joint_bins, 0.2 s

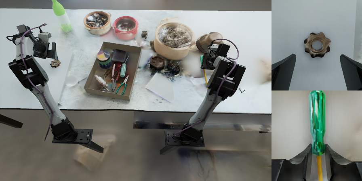R joints -25 123 83 -11 -14 -15, 481 -500 18, 66 -4 -75, -9 -100 -2, 24. L joints 28 140 130 -57 17 31, 493 540 71, 48 -7 -88, -12 -99 1, 86. Camera -150 -46 845, 46 1 -89, 2 -100 0

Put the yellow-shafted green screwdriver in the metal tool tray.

128 124 132 121 128 128 0 128 128 128 128 128 128 254
